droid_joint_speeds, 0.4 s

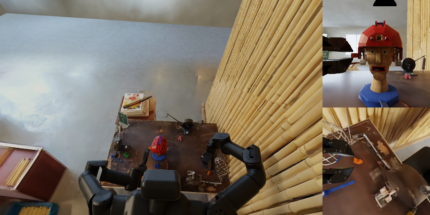R joints -108 -58 141 -88 -3 -30 73, 352 -381 64, -30 -15 -94, 52 80 -30, 29. L joints 124 135 71 -129 27 75 79, 435 107 126, 99 -14 1, 1 -3 -100, 16. Camera -99 -3 1261, 66 1 -75, 5 -100 2

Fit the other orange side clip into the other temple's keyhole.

[0.00, 0.00, 0.00, 0.00, 0.00, 0.00, 0.00, 0.72, 0.18, -0.06, 0.08, -0.11, -0.12, 0.11, 0.01, 0.85]
